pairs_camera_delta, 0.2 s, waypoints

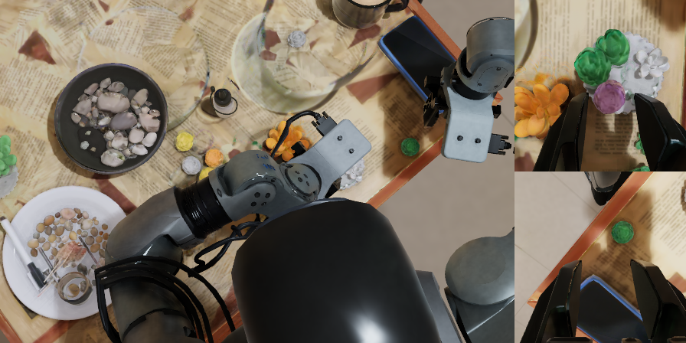R 240 -61 847, -5 40 92, -98 -17 2, 34. L 91 -3 884, 36 -17 92, 65 75 -11, 35. Camera 913, 0 -15 -99

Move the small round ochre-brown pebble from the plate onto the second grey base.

R: position x=+0 y=+0 z=+0 grip=+1 | L: position x=-5 y=+3 z=-10 rotation rx=-0.2 ry=+0.0 rz=-0.2 grip=-1
